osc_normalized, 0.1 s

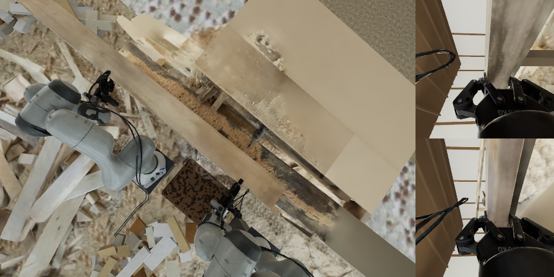R 239 -74 32, 100 6 -2, -2 0 -100, 53. L 247 949 27, 94 34 -3, -2 -2 -100, 53. Camera 196 127 1094, 11 9 -99, 63 -78 0

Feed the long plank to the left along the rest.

[0.000, 0.006, 0.000, 0.000, 0.000, 0.000, 0.71, 0.003, 0.007, 0.000, 0.001, 0.002, 0.009, 0.72]
